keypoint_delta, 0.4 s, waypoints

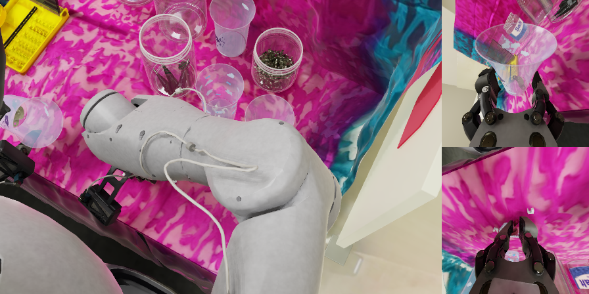R -147 931 264, 0 100 0, -75 0 67, 12. L -359 831 332, 38 13 92, 52 79 -33, 69. Camera 946, 0 95 32, 100 0 0

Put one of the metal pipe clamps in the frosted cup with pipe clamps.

R501498501491500511509500495 L500500500478468513521533486
